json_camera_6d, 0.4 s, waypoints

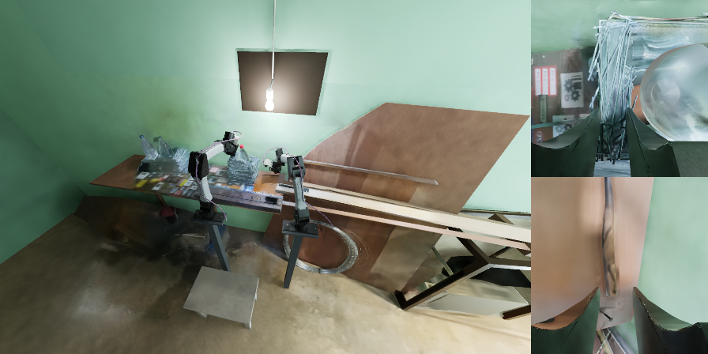R 87 -50 1433, -41 35 84, 9 -90 42, 31. L -262 -182 1309, 8 -3 100, 95 32 -7, 24. Camera 934, 0 -77 -63
{"right": {"position": [0.087, -0.050, 1.433], "rotation": [-0.908, -0.248, -0.337, 0.089, -0.902, 0.423], "gripper": 0.031}, "left": {"position": [-0.262, -0.182, 1.309], "rotation": [0.312, -0.949, -0.050, 0.946, 0.315, -0.070], "gripper": 0.024}}

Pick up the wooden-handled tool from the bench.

{"right": {"position": [0.091, -0.026, 1.458], "rotation": [-0.907, -0.240, -0.346, 0.064, -0.890, 0.451], "gripper": 0.030}, "left": {"position": [-0.262, -0.182, 1.309], "rotation": [0.312, -0.949, -0.050, 0.946, 0.315, -0.070], "gripper": 0.007}}
